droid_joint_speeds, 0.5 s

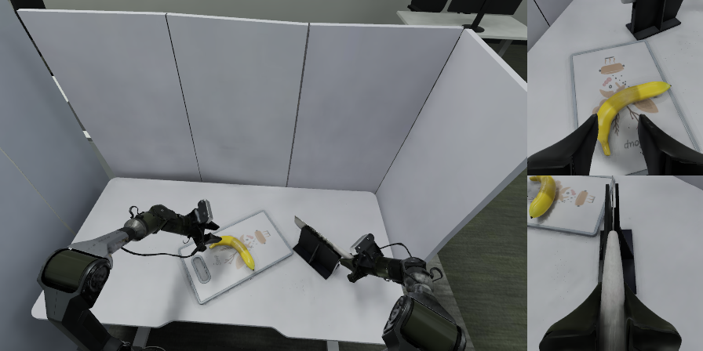R joints -30 92 -44 56 55 -115, 307 -310 123, 44 55 -71, 74 -67 -7, 14. L joints -10 98 -57 -60 42 101, 352 108 138, 27 -64 -72, -93 -37 -2, 41. Camera -96 -65 929, 67 4 -74, 8 -100 2

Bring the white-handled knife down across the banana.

[0.00, 0.00, 0.01, 0.01, -0.01, 0.00, 0.64, 0.00, 0.00, 0.00, 0.00, 0.00, 0.00, 0.60]
